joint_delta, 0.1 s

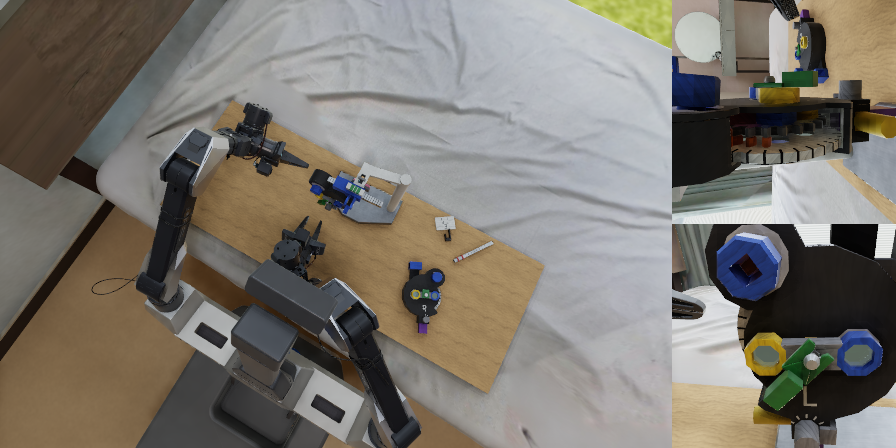R joints 66 139 -71 -56 -57 7, 337 93 184, 91 14 -40, 15 -99 0, 33. L joints 3 127 -82 -2 -75 151, 459 192 207, 17 -96 -24, -1 24 -97, 0. Camera 148 -81 1229, 20 11 -97, 49 -87 0

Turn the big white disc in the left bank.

R500500500500500500499 L498498505495501498500
